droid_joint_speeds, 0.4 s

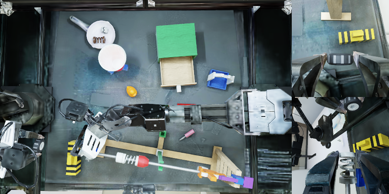R joints 1 31 -21 56 30 -5, -122 202 219, -45 78 -43, 62 -8 -78, 26. L joints -72 -49 50 27 75 -67, -120 332 188, -9 -48 -87, -99 16 1, 45. Camera -9 -22 846, 7 2 -100, 1 -100 -2

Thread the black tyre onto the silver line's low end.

[0.01, -0.13, 0.22, 0.13, -0.05, -0.14, 1.00, 0.00, 0.00, 0.00, 0.00, 0.00, 0.00, 1.00]
